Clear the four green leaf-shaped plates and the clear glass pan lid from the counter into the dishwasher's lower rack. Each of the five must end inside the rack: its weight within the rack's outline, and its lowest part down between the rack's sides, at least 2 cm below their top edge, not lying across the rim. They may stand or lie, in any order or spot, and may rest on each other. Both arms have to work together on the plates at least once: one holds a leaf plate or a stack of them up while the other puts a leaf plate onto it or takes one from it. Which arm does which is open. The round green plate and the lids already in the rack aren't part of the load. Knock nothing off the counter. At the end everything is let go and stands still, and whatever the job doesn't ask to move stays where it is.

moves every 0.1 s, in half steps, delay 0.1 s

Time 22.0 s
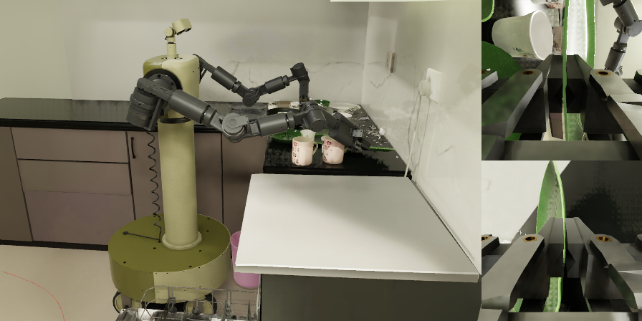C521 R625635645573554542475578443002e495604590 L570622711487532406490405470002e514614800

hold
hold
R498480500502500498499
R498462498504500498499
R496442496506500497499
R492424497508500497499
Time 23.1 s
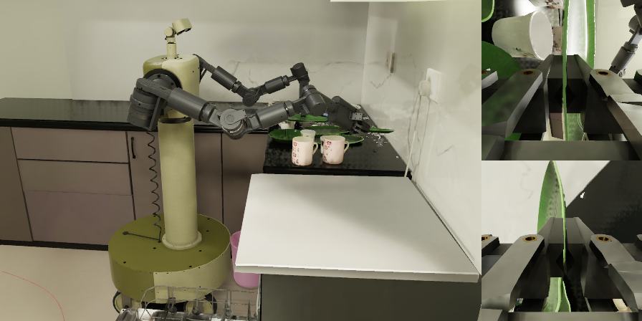C521 R623616645574549547477583449002e495600586 L570622711487532406490405470002e514614800

R488456505516496496499
R475454511518494498499
R461454514518490498499
R444468520512486499499
R432478525506482499499
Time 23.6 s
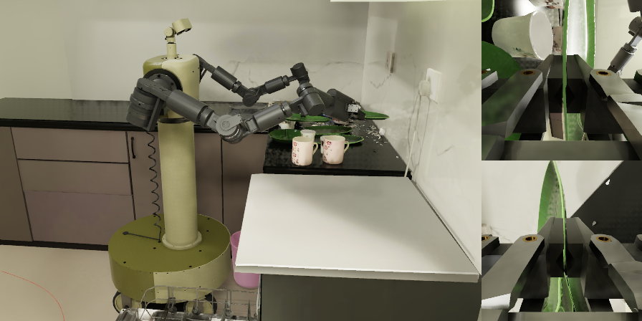C521 R616604648572539558482590461002e493603582 L570622711487532406490405470002e514614800

R423492528502480500499
R415500531500478502499
R411504534498476502499
R411502534498478502499
R413502533498478502499
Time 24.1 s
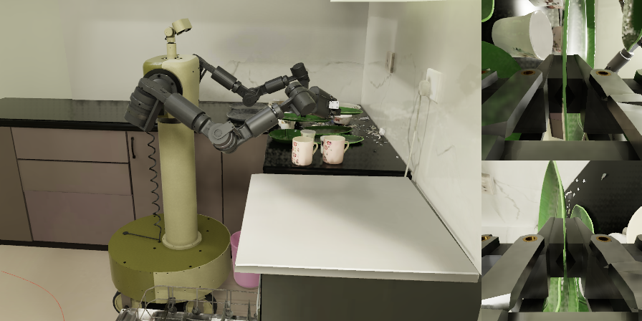C521 R593603656558539572490591459002e489609575 L570622711487532406490405470002e514614800

R413504533496476502499
R425506534498480502499
R436506537500482500499e494518505
R454512541498486500499
R472518541498492502499
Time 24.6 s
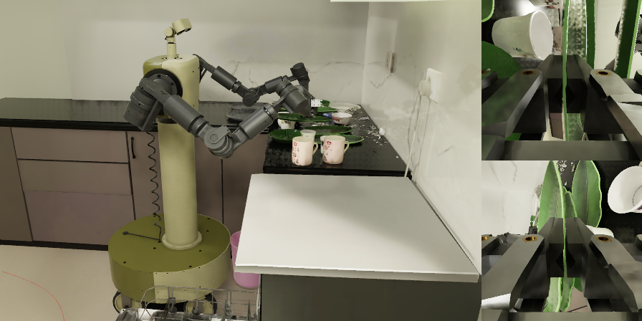C521 R573604665543541580497590456002e486612572 L570622711487532406490405470002e514614800

R488522541
R502526538
R505526532
R505524528
R506520517
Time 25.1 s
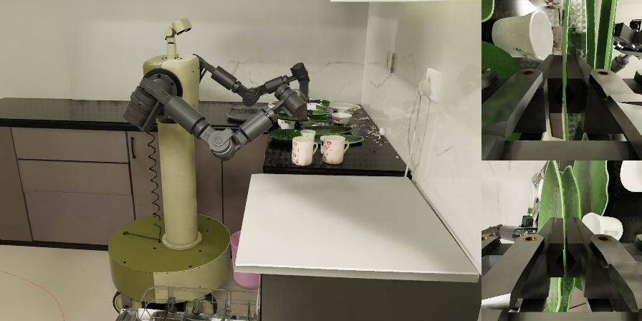C521 R572610675541542581498590455002e487615577 L570622711487532406490405470002e514614800

R503518510
R501512506
R500508504
R500504502
hold
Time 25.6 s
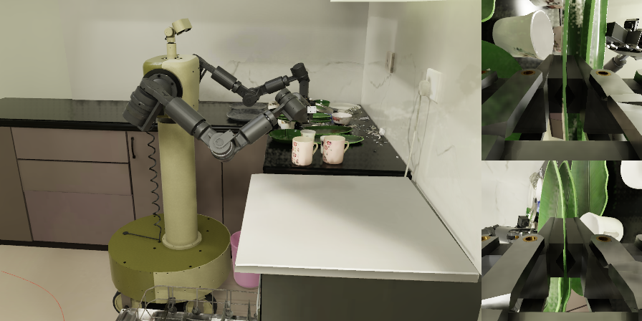C521 R572613677541541581498590456002e487617579 L570622711487532406490405469002e514614800

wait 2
R502500500500498498514
R502502500500496498509
R501500492500498500508
R502498484
R499500474498496502500
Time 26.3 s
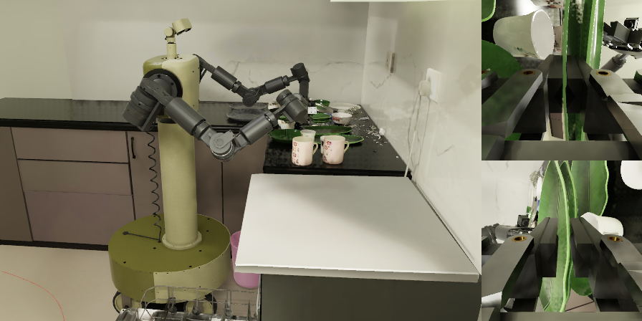C521 R572613677540541582498590456011e487617579 L570622711487532406490405469002e514614800

R494500464498494502500
R483498472499486508528
R472500483499478512528
R475496493501480510520
R481498496501484508500
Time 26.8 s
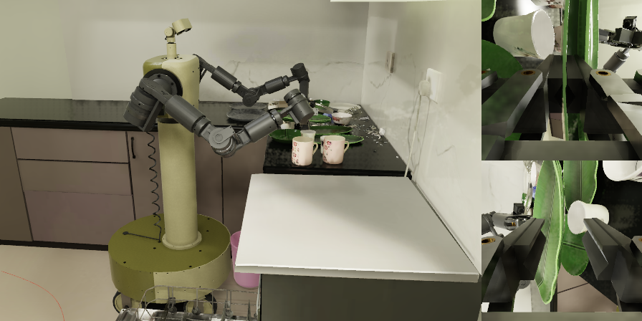C521 R568614670527545585497589454037e488612577 L570622711487532406490405469002e514614800

R490498497500492502500
hold
hold
hold
hold
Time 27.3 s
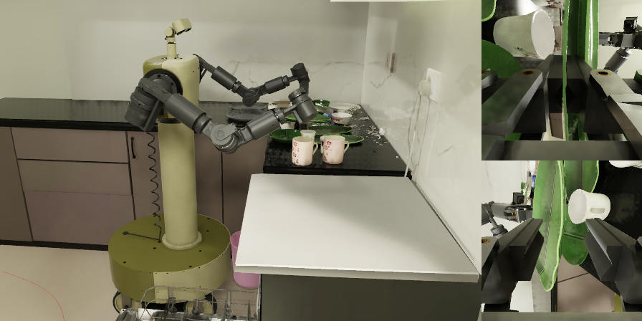C521 R566613670522545586497589454038e490610578 L570623711487532406490405469002e514614800

hold
hold
R503506512506500501500
R506512521513500505500
R507516531513498505500
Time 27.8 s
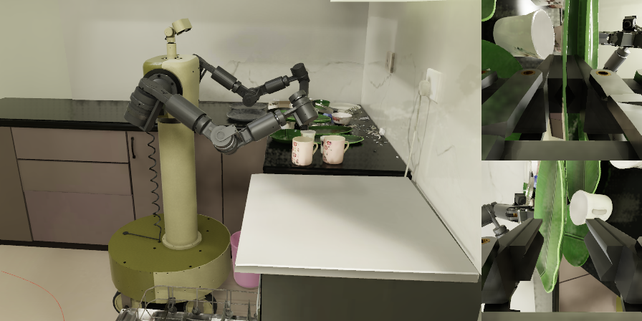C521 R567614671522542588497590457038e489611579 L570623711487532406490405469002e514614800

R510518541510498503500
R509516543506500501500
R508516539
R507514529
R504510522
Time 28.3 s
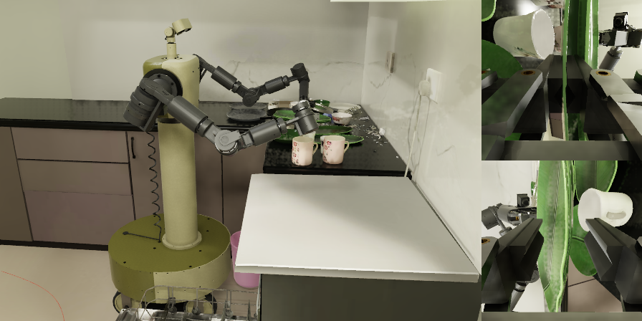C521 R569617681521537591495593464038e490615586 L570623711487532406490405469002e514614800

R503504512500500500462
R500500504500500500462
R500502500500500500475
R500500500500500500494
R500500500500500500495
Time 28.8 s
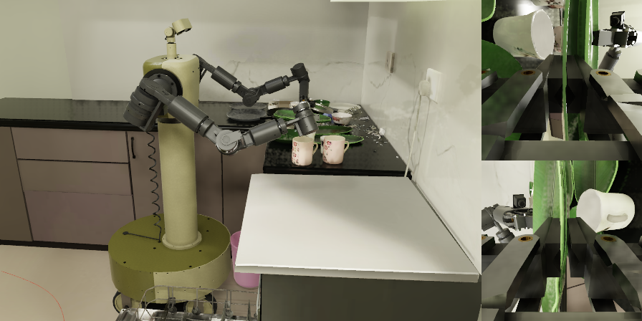C521 R570619683521537591495593463006e490615587 L570622711487532406490405469002e514614800

R500500500500500500495
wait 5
L500500500500500500514
L500500500500500500509
L500500500500500500507
hold
hold
hold
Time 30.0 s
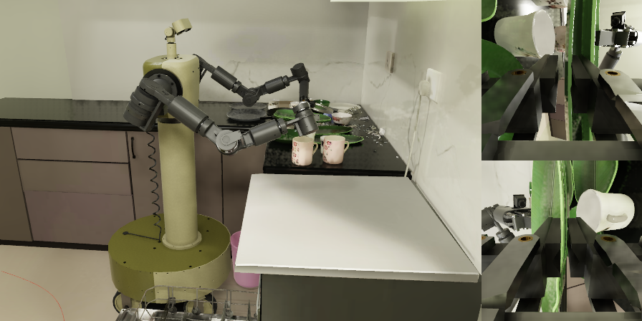C521 R570619683521537591495593463006e490615587 L570623711487532406490405469010e515614800

R498500496 L501498506
R497498490 L501496510
R490496481498498500495 L504496522
R481494474496494500495 L507494531502498500500
R462488460492488501495 L517498546510494499500
R447480451490484501495 L524504558514492499500
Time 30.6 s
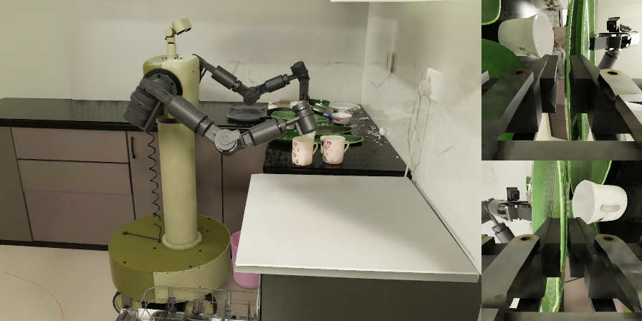C521 R566619679517540590496592460006e490614584 L571621716488533406490406468010e515612803

R430472443486478499495 L534510571520488496514
R415468435482472500495 L542516578526486495514
R400462430478468500495 L549522583532482495510
R390460429476464501495 L553524585536480494500
R391466425476462499495 L556528589535480492500
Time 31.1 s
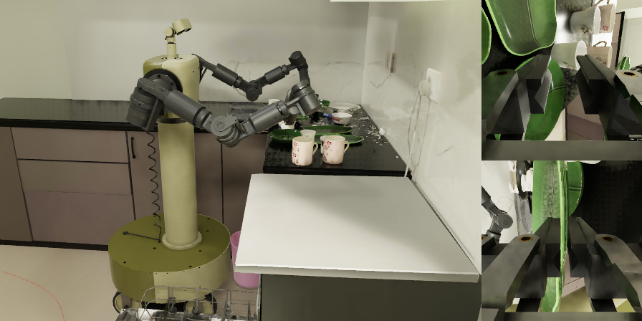C521 R543611662494554584507584446006e491602575 L582624735501553415492416447023e516605812

R393474421477462496495 L556526589535480492500
R394486415479460496495 L554526589536480494500
R398496412481460494495 L554526589536480494500
R402510406483462492495 L553524585534480494500
R405518401485460490495 L551522583532482495500
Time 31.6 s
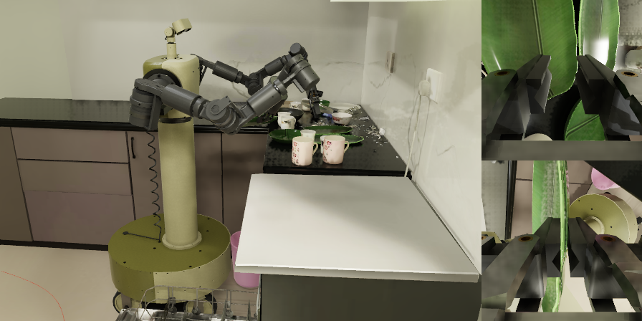C521 R515607640469570564533571438006e491591569 L596632759519578440499439421023e518597817

R409526397485460490496 L542520572528486495500
R410532395487460489496 L534516559522486496500
R410534395487460491496 L524510540516490496500
R411534397487462491496e444488427 L515508527510494499500
R415546402489464489496e431486419 L507504513
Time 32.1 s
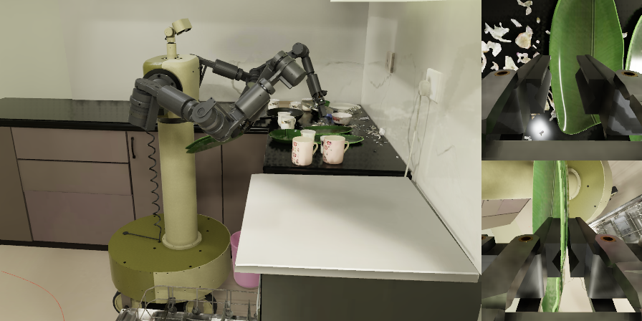C521 R490614612456581540563559449006e482592556 L605636774528587459507456411023e519591818

R419554404489466489496 L502500504
R424570411489468489496
R429582419491470489496
R436598426493474489496e394502431
R440610432493476491496e384492434
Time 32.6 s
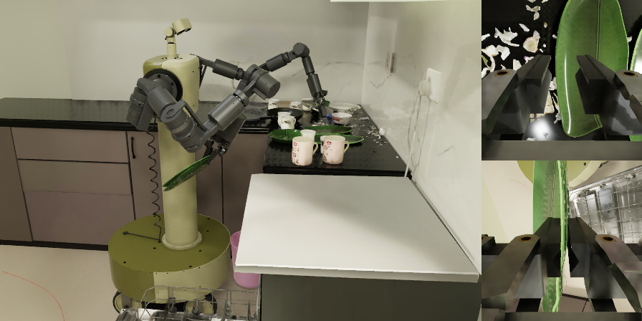C521 R470633588457588518583547469006e462594538 L606636775528588461508457410023e519590818

R443620434495480490496
R447626439495482490496
R450628449495484492496
R453630457495484492496
R458634468495488494496 Le501506490
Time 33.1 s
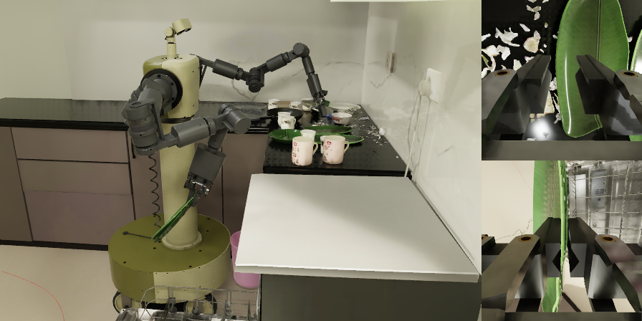C521 R456666574464593507592537485006e434593526 L606636775528588461508457410023e519591818

R466636480498492496496 Le501508490
R473640495500494498496
R476644505
R479646514
R484646520500498500496
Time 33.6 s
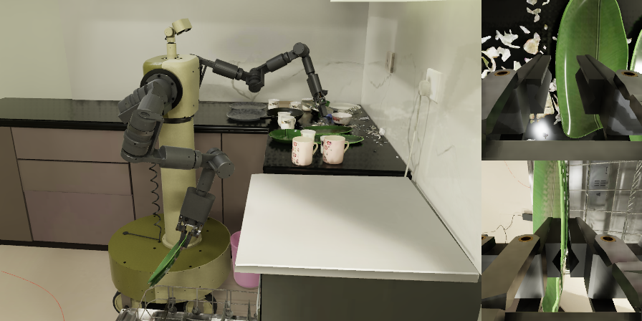C521 R449704571466594503593534489006e427599526 L607636775529587461509457410023e519591817

R484634522e519568526
R488620519e517562528
R490598515
R491578513
R495554509
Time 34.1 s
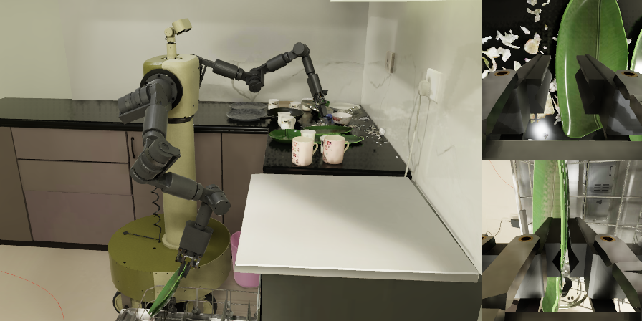C521 R447736575466594503594534490006e430616533 L607636775529587461509457410023e519591817

R495536509
R498518504
hold
hold
hold
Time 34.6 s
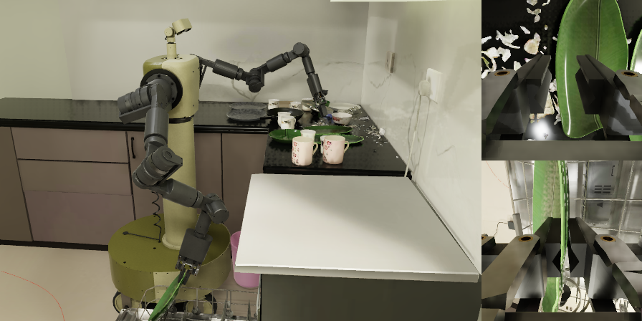C521 R446742576466594503594534490006e431622536 L607636775529587461509457410023e519591816

hold
R500512496
R499526494
R499550492500496504496
R501570490501494506496
R503580492501496506496
R503584490501496506496
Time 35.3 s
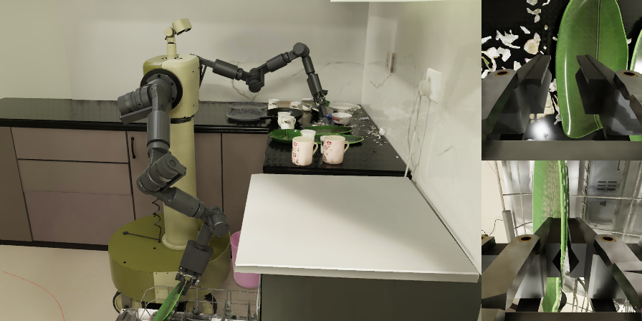C521 R446755573463593502593537494006e433629541 L607636775529587461509457410023e519591816

R501582490501496506496
R501578494501496506496
R498566498
R494552501500498502496
R492540503
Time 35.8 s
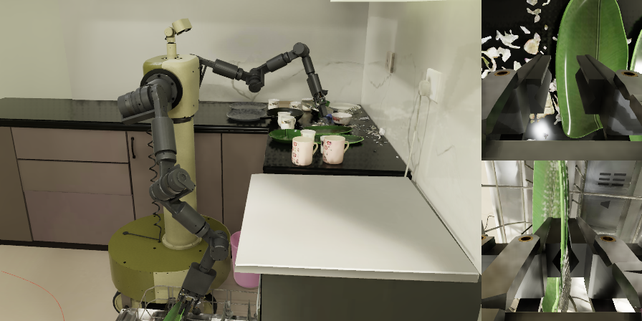C521 R445775572459591502591541498006e438642555 L607636775529587461509457410023e519591816

R490532505
R494522503
R494514503
R498506500
hold
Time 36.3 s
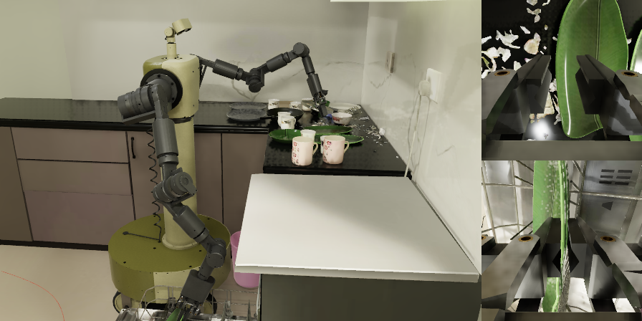C521 R444781571459591501591541498006e439645560 L607636775529587461509457410023e519591816

hold
hold
R498500500500500500514 L501518494
R498500500500500500513 L503534488
R504492500500500500512 L501540486502500500500
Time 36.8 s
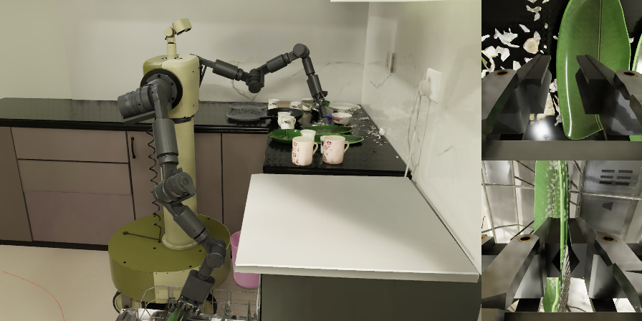C521 R444781571459591501591541498010e439645560 L607639775528588461509457410023e519592816

R506486499 L501542486
R512472501 L501532486
R516458500 L501522488
R512434501500502496515 L501516490
R508414503499504492515 L501512492
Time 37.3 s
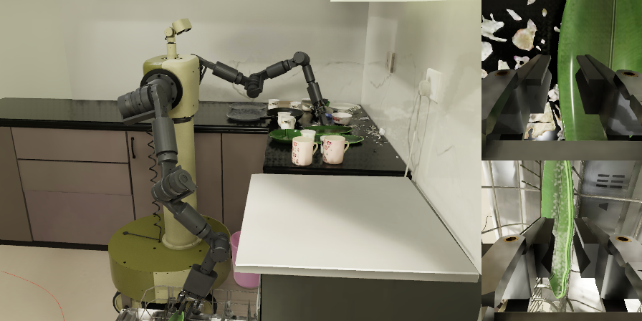C521 R447774572459591502591541497019e438641555 L607647771528588462509458410023e518598815

R500394502499506490511 L501512494500500500492
R497380508499506488500 L502508496500500500492
R494376503499504490500 L500508498500500500489
R496374500501504490500 L500508498
R501376492499504494500 L500506498500500500487
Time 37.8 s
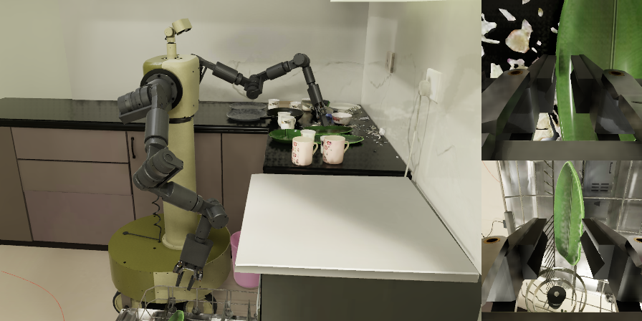C521 R447743575468595503594532491031e431621536 L607648770529588462508458410011e518599814

R504378483 L498504500500500500490
R506382479500500502500 L498500500500500500494
R508388479 L498502500500500500494
R506420485500500502500 L498500500500502500494
R507448487
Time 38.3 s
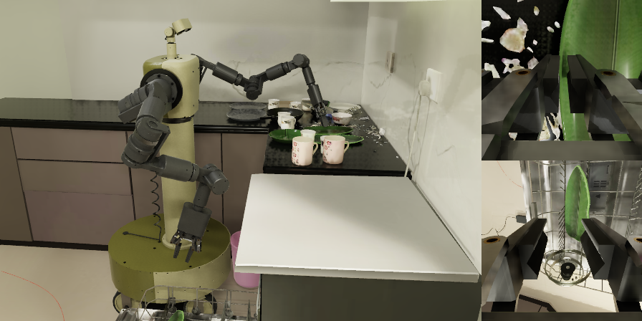C521 R448713570468595503594532490031e427601527 L607648769530587461508457410006e518600814

R502474496
R500494500
hold
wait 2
L500496502
L498490504498500500494
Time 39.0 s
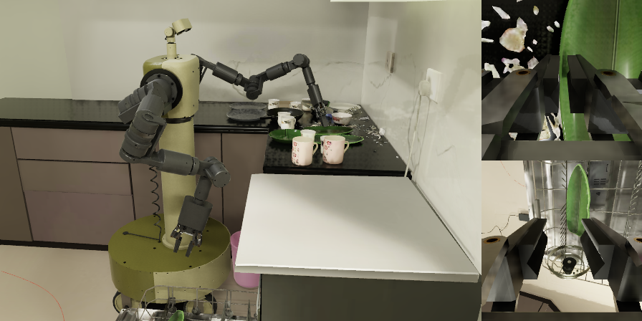C521 R448708569468595503594532490031e426597526 L607648769529587461508457410006e518600814

R502484500 L497488506492498501494
R502470498500502502500 L497490508490498499494
R506442495 L497492510492498499494
R507420493 L495492513490498499495
R516396496500508502500 L497488510488500499495
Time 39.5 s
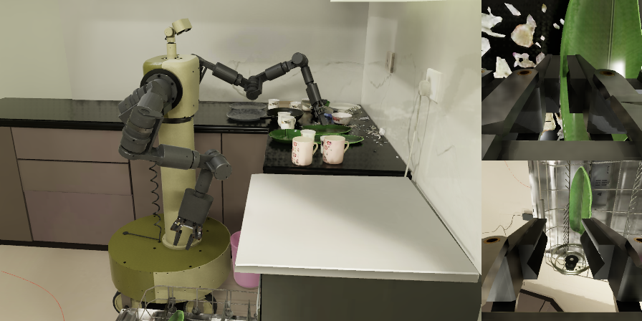C521 R449698569467594504594534490031e426594525 L606647772529585456508452413005e517602817

R522378502500516504500 L497490508486500499495
R538372514502526504500 L497484506478498498496
R549374525505534506500 L499482506474498499496
R561378540505544506500 L498480504470498497497
R570382553505552506500e555494510 L498476502466498498497
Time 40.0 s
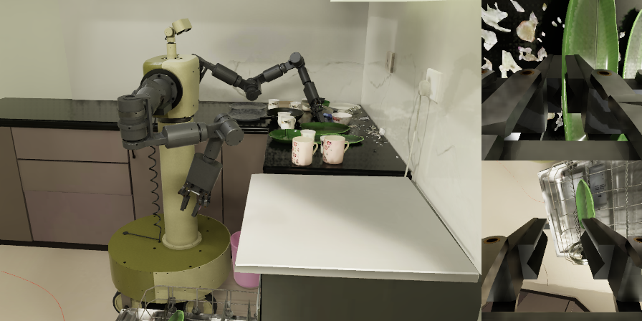C521 R458666572464592514586538467031e429588525 L604643774530575441507436423003e514605823

R576384556507556505500e562490512 L498466502470498497498
R585386559507556505500 L498456502474500497498
R581396566509552507500 L494436503482500498498
R586400569511550505500 L492422503488498501499
R588412573515542504500 L494416503492500499499
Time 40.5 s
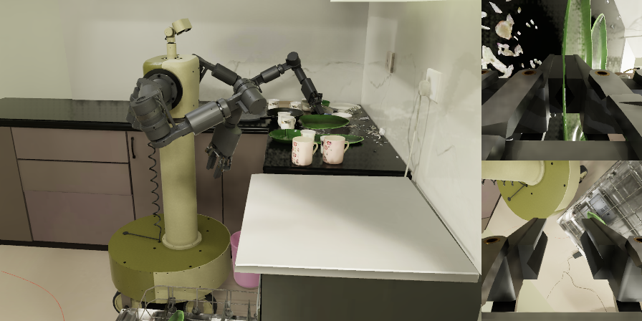C521 R479636588472589537554546430031e447587529 L603632774531559425506420440002e512607827

R593422579516536502500 L494418505492500499499
R598432586518530502500 L493452491494500501499
R600442594520524502500 L492486477496504500499
R602446594520522502500 L481498458496508500499
R603448596522522502500 L471496439494512501499
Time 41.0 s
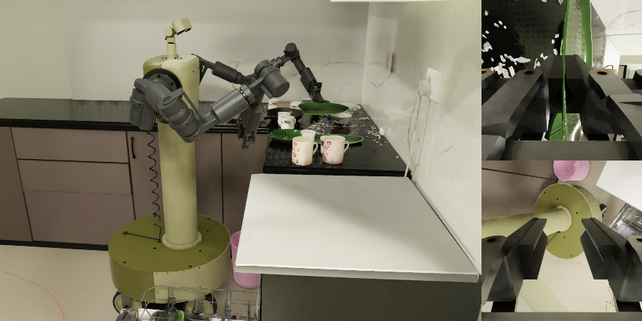C521 R505617611483580558528560425031e465586539 L600618772530555422504417444002e513602827

R603448598522522502500 L464498421492516501499
R603448596522520502500 L460496410492516501499
R603448596522522502500 L458496406492518503499e503520474
R600450594522522502500 L458496406490518503499e503514472
R594460595522522500500 L458496408490518501499
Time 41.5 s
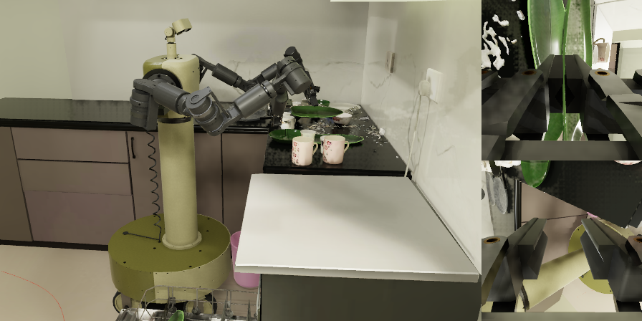C521 R533603637497565576511575435031e481586553 L590618750516549415497414449002e514607819

R586474591520522502500 L458496408492518501499
R570496587520520502500 L458496406492518503499
R555516583520520502500 L458496406490518501499
R538536576518518500500 L463494417492516501499
R525552570516516500500e492580517 L468496429494512503499
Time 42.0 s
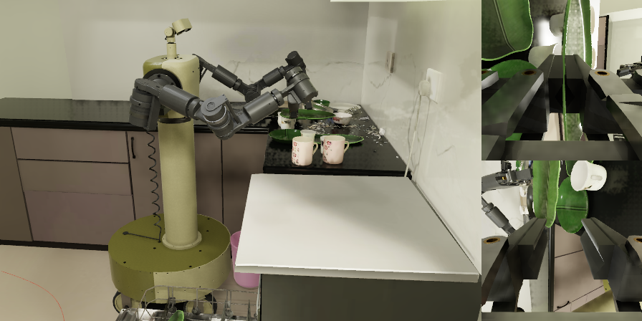C521 R553601660513550586499587450031e487594563 L578617725501542409489410458002e515611809

R518550554514514503500e490572515 L479496452496508502499
R511546545510510503500 L487496469496506500499
R509532531506508501500 L496496484
R506520519506506499500 L500498496
R501510510 L502498498
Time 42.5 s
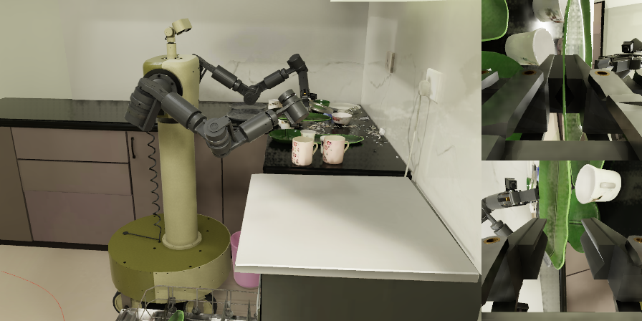C521 R557612672522541589493591460031e484608566 L574617716494540408487409461002e516611803

R500504502
hold
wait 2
R503506510502500502500
R506512519506498501500
R509518531506498501500
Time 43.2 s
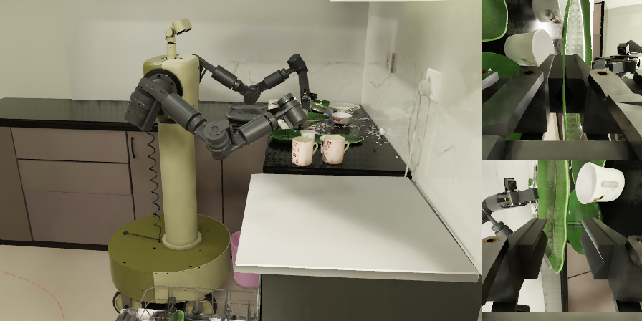C521 R558614675522539589493592462031e484611567 L574617715494540408487409461001e516611803

R510522539506500501500
R508518541
R506516540
R505512530
R504508520
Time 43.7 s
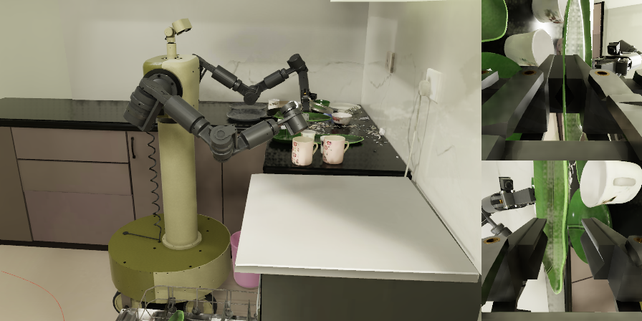C521 R560618684522536591492593465031e485615573 L574617715495540408487409461001e516611803

R503504512500500500469
R500500504500500500469
R500500500500500500481
hold
hold
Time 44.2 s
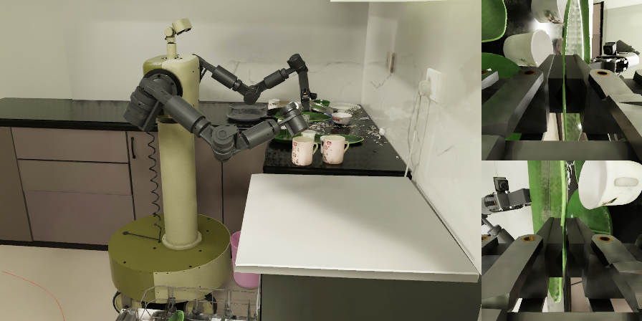C521 R561620686522536591492593465003e486615575 L574617715495539408487409462002e516611803

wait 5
L500500500500500500514
L498500500500500500509
L500500502500500500507
hold
hold
hold
R499498494 L498498504
R497500490 L499496510
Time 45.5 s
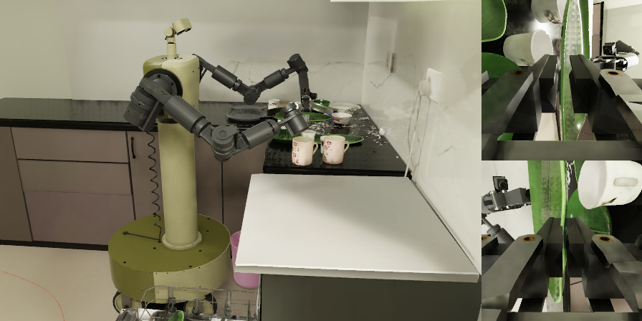C521 R561620686521536591492593465003e486615575 L574616715495539408487409462010e516611803

R490496481498496500498 L504494518
R483492472496494500498 L507494523502498500500
R469484457492488501498 L517500530510494497500
R456480446488482499498 L528508537518490496500
R439472436484476498498 L542520538525484493514
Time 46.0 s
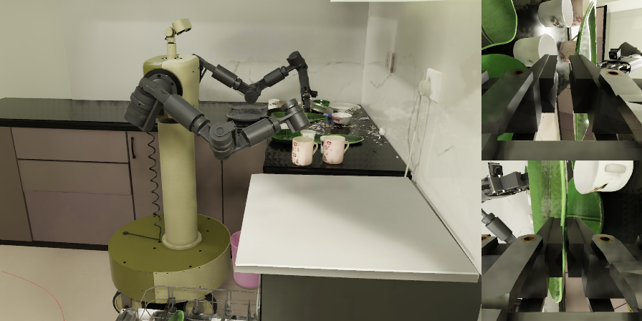C521 R554617679514540590495591460003e486610571 L577616721498543410488410457010e516609805

R426468425480470500498 L554530537531482489514
R413462419476464499498 L568542535539478488510
R405460416474458499498 L576550534545472487500
R404468412474458497498 L574550532545474485500
R406474411475458495498 L572546531543476485500
